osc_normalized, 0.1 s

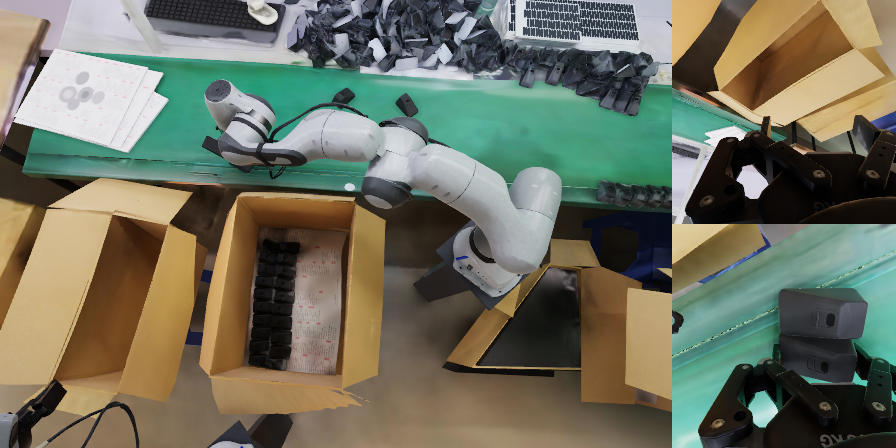R 714 -127 9, -1 0 -100, 93 37 0, 74. L 353 525 406, 50 -2 -87, 2 100 -1, 88. Camera 91 12 1198, 20 -17 -97, -64 -77 0

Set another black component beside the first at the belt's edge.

[-0.001, -0.004, 0.107, 0.000, 0.000, 0.000, -1.00, 0.000, 0.000, 0.000, 0.000, 0.000, 0.000, -1.00]
